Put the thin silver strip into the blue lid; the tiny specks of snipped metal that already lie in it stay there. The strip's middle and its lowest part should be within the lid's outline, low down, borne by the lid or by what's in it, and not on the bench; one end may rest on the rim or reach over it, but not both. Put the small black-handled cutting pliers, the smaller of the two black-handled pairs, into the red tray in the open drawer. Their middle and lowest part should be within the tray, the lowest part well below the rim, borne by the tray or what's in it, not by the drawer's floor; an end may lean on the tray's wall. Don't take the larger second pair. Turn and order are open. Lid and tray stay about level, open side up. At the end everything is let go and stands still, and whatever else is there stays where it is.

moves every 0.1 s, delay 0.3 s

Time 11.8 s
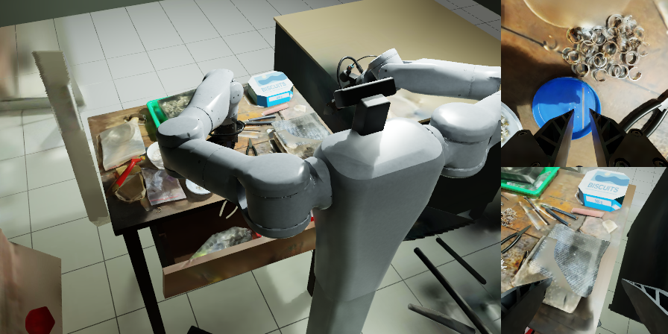C543 R560709539459579545575501566078e654647472 L478739515500600500571500570017e459661441

L502507499
L501505499
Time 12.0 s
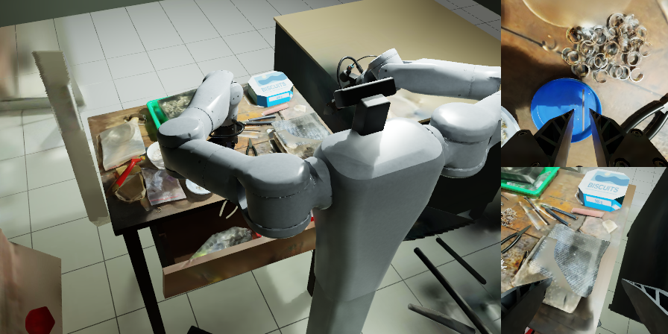C543 R560709539459579545575501566078e654647472 L478740515500600500571500570017e460661441

L501505499
L502505500
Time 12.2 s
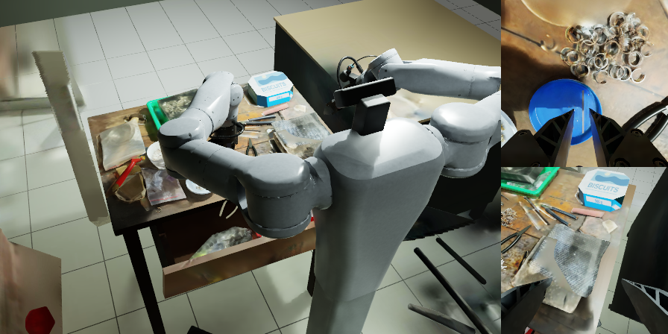C543 R560709539459579545575501566078e654647472 L478741516500600500571500570017e460662441

L502505500
L502505500
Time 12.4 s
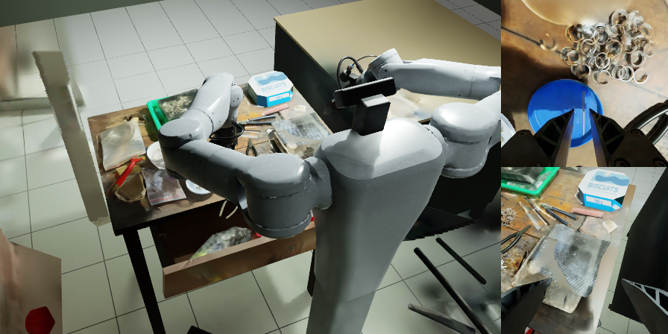C543 R560709539459579545575501566078e654647472 L478742515500600500571500570017e460662441

L500500500
L500500500
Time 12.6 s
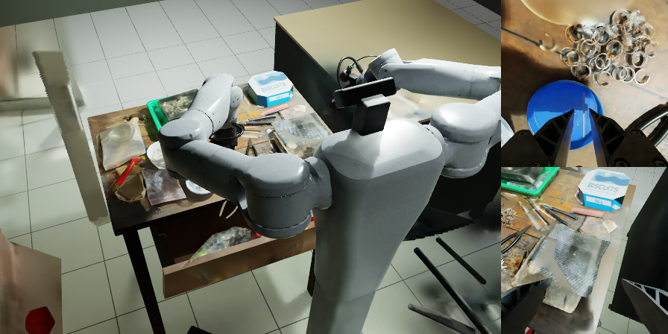C543 R560709539459579545575501566078e654647472 L478743516500600500571500570017e460662441

hold
hold
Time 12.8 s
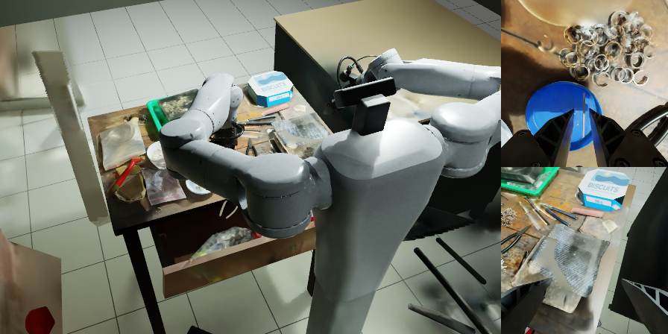C543 R560709539459579545575501566078e654647472 L478743516500600500571500570017e460662441

hold
hold
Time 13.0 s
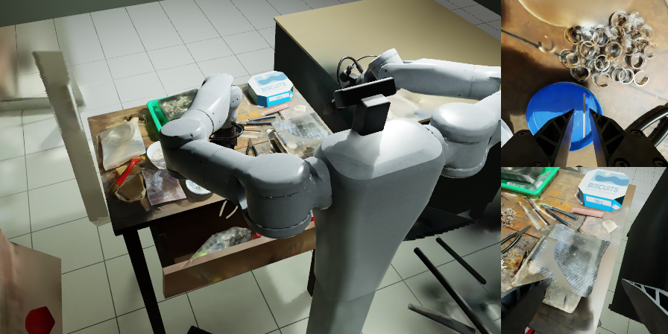C543 R560709539459579545575501566078e654647472 L478743516500600500571500570017e460662441

hold
hold
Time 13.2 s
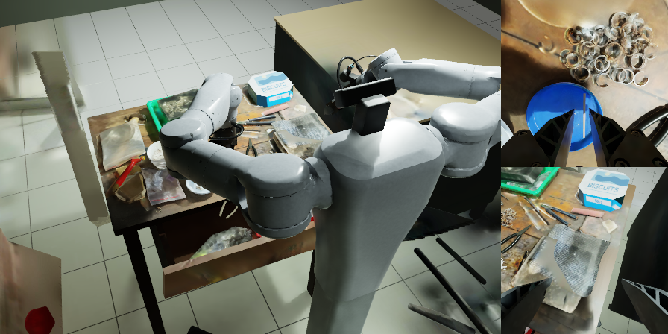C543 R560709539459579545575501566078e654647472 L478743516500600500571500570017e460662442

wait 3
L500500500500500500484
L500500500500500500484
hold
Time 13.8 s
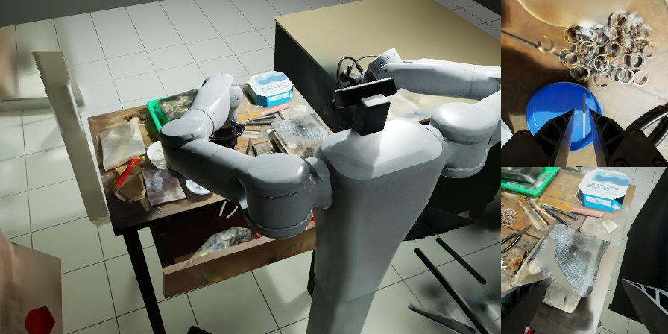C543 R560709539459579545575501566078e654647472 L478743516500600500572500570017e461662442

hold
hold
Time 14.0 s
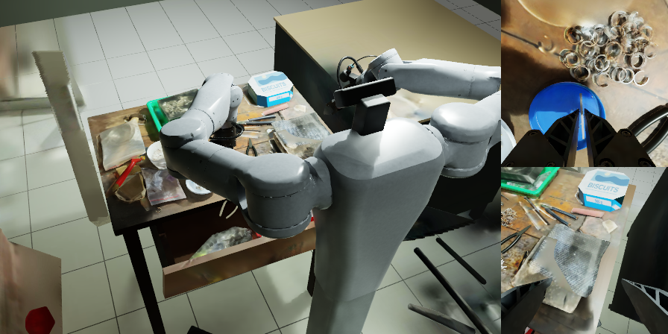C543 R560709539459579545575501566078e654647472 L478743516500600500572500570003e461662442

hold
hold
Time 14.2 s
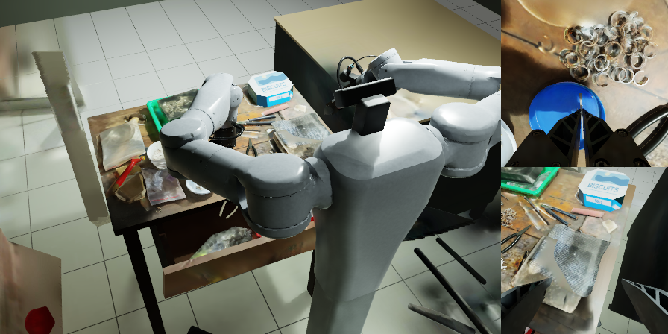C543 R560709539459579545575501566078e654647472 L478743516500600500572500570001e461662442

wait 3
L500497500
L500494500
L500487499
L497482500
L492485497
L487490493
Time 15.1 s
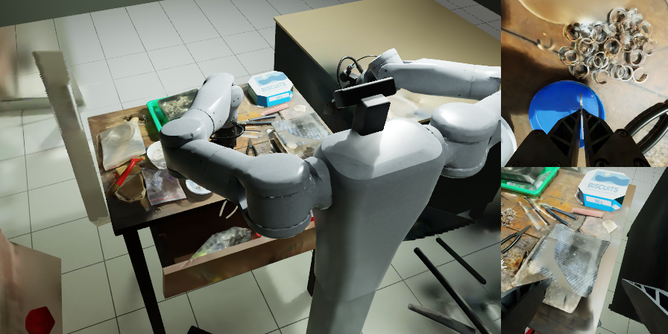C543 R560709539459579545575501566078e654647472 L478742515500600499572501569001e460662442

L487500492
L490507495
